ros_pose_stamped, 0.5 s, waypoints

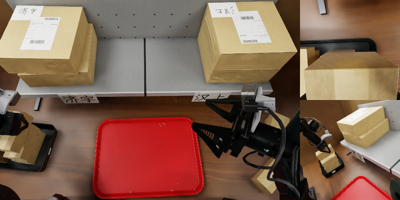R 217 -123 394, 48 86 -16, 78 -50 -37, 90. L 268 437 181, 29 -2 -96, -12 -99 -1, 60. Camera 51 0 784, 46 -1 -89, 1 -100 1
right_pose: {position: {x: 0.2170, y: -0.1231, z: 0.3938}, orientation: {x: -0.720, y: -0.253, z: -0.484, w: 0.429}}
right_gripper: {position: 0.0895}
left_pose: {position: {x: 0.2679, y: 0.4373, z: 0.1809}, orientation: {x: 0.988, y: -0.058, z: 0.145, w: 0.002}}
left_gripper: {position: 0.0603}

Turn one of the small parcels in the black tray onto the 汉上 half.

right_pose: {position: {x: 0.2464, y: -0.1076, z: 0.2841}, orientation: {x: -0.722, y: 0.053, z: -0.274, w: 0.633}}
right_gripper: {position: 0.0932}
left_pose: {position: {x: 0.2745, y: 0.2667, z: 0.2199}, orientation: {x: 0.910, y: 0.139, z: 0.377, w: 0.101}}
left_gripper: {position: 0.0195}
